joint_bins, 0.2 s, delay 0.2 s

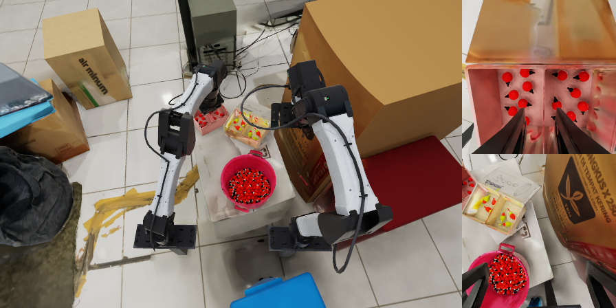R joints 15 77 99 -84 8 15, 276 -178 304, 48 -1 -88, -2 -100 0, 98. L joints -18 143 135 -76 -12 -51, 492 108 64, 16 16 -97, 56 -83 -5, 31. Camera -165 -15 914, 47 2 -88, 2 -100 -2

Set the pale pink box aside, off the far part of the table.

128 128 128 128 128 128 255 128 129 124 132 128 127 63
